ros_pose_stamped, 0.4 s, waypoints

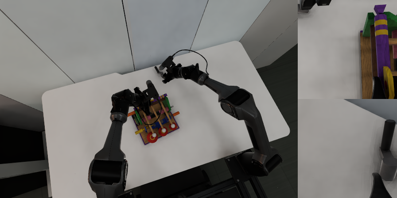R 574 -117 59, 50 28 -82, 49 -87 0, 42. L 413 39 149, 5 -48 -88, -99 -12 1, 13. Camera 197 119 916, 29 -10 -95, -33 -94 0
right_pose: {position: {x: 0.5738, y: -0.1175, z: 0.0587}, orientation: {x: -0.922, y: -0.244, z: -0.291, w: 0.076}}
right_gripper: {position: 0.0417}
left_pose: {position: {x: 0.4133, y: 0.0387, z: 0.1492}, orientation: {x: 0.725, y: -0.642, z: 0.183, w: 0.169}}
left_gripper: {position: 0.0131}

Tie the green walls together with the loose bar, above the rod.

right_pose: {position: {x: 0.5737, y: -0.1176, z: 0.0587}, orientation: {x: -0.922, y: -0.244, z: -0.291, w: 0.076}}
right_gripper: {position: 0.0416}
left_pose: {position: {x: 0.4118, y: 0.0361, z: 0.1448}, orientation: {x: 0.722, y: -0.643, z: 0.186, w: 0.176}}
left_gripper: {position: 0.0000}
